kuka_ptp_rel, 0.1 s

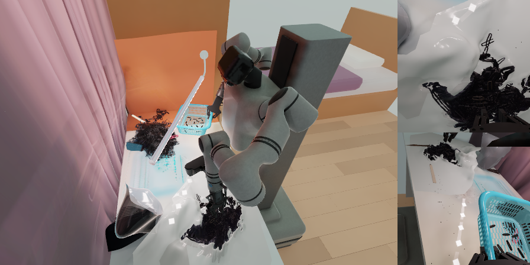R joints -58 94 -81 -89 -70 -76 30, 69 -300 103, 54 50 -68, 84 -36 40, 15. L joints -48 -73 152 120 115 86 -198, 180 265 91, -7 21 -98, -91 -42 -2, 25. Camera 330 615 840, -15 -73 -67, -98 20 0

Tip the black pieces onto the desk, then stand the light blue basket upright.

R: PTP_REL {A1 -0.13, A2 1.20, A3 -0.06, A4 1.67, A5 2.14, A6 -1.21, A7 0.19}
R: GRIP(0.0)
